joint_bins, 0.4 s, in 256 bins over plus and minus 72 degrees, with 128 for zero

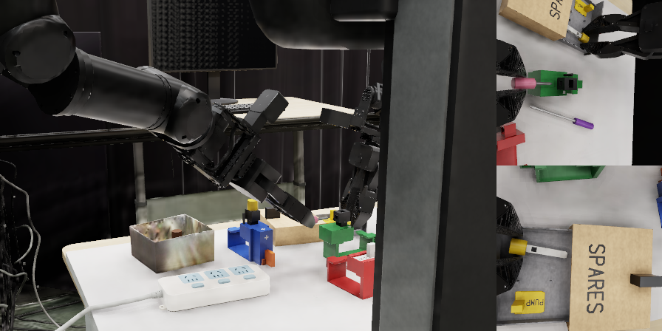R joints -24 -43 49 -76 11 17 56, 393 -267 20, 3 30 -95, 99 -10 0, 24. L joints -23 31 -70 -95 13 22 -25, 283 -102 80, 5 -76 -64, -100 -7 0, 12. Camera -599 405 400, 89 -40 -21, -41 -91 0

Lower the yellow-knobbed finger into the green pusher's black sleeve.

133 128 123 118 125 147 123 64 128 128 128 128 128 128 128 0
